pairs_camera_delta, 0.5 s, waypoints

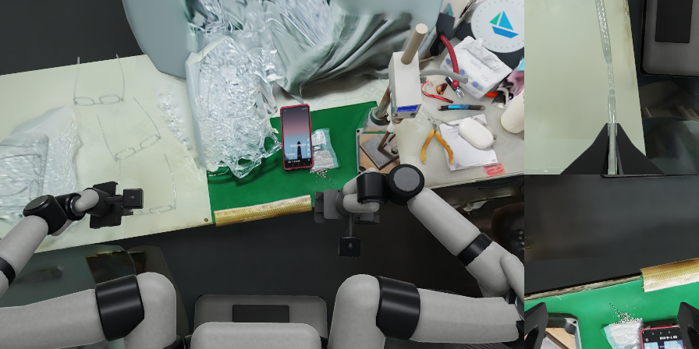R 181 95 1100, 0 36 93, -100 -4 2, 89. L -323 92 1178, 42 27 87, 4 95 -31, 3. Camera 1252, -1 -33 -94

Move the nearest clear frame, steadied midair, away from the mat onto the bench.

L: position x=-25 y=-14 z=+6 rotation rx=-0.4 ry=+5.5 rz=+15.0 grip=-3
